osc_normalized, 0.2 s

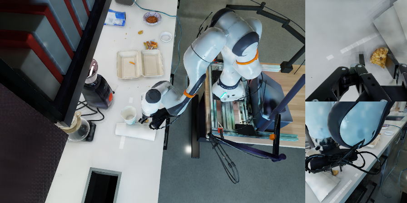R 498 292 13, 14 -9 -99, 53 85 0, 40. Camera 407 732 1114, 5 -45 -89, -100 -9 -1

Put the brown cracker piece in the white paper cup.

[0.002, 0.000, 0.002, 0.000, 0.000, 0.000, 0.08]
